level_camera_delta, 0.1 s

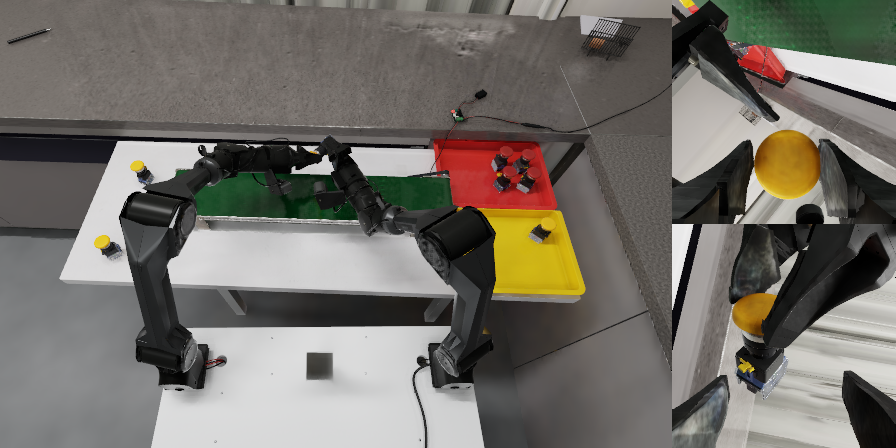R -9 706 609, -44 7 90, -19 -98 -2, 71. L -60 729 609, 84 42 35, -54 64 54, 37. Camera 896, 0 87 50, 100 0 0

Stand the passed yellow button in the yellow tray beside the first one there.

R502489505503502503501 L504474505500496492485
